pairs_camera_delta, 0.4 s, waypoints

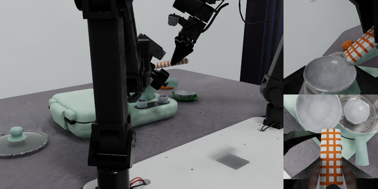R 101 -104 967, -48 83 29, 10 -28 96, 33. L 9 -93 953, 11 -25 96, 81 58 6, 77. Camera 361, 0 -96 -27

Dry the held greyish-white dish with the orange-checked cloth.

R: position x=-10 y=-9 z=+13 rotation rx=+0.1 ry=+0.6 rz=+0.1 grip=-12 | L: position x=+0 y=-1 z=+0 rotation rx=+0.2 ry=+0.2 rz=+0.0 grip=-12
